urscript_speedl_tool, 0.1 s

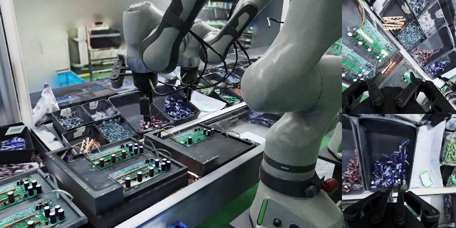R 72 424 1278, -3 96 27, 71 -17 68, 18. L -74 351 922, 2 94 34, 2 -34 94, 88. Camera 521, 0 36 93, 100 0 0

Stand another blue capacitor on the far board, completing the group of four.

speedl(in_tool([0.073, -0.004, 0.015, -0.17, 0.39, -0.54]), a=5) # right
rq_move(201) # right
speedl(in_tool([0.000, 0.000, 0.000, 0.00, 0.00, 0.00]), a=5) # left
rq_move(0) # left
